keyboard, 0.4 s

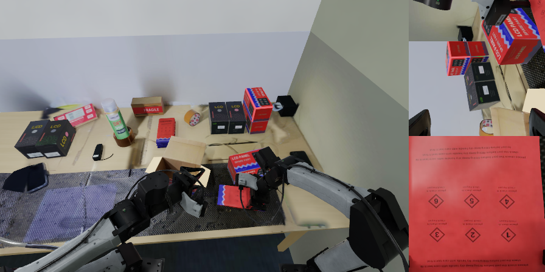R 168 722 341, -43 90 -1, 15 8 99, 87. L -21 562 328, 71 32 63, -17 94 -28, 74. Camera 810, -1 73 68, 100 1 0

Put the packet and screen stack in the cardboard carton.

R> a47 r79 w18 k9 e13 j3 x13 L> d3 f3 w2
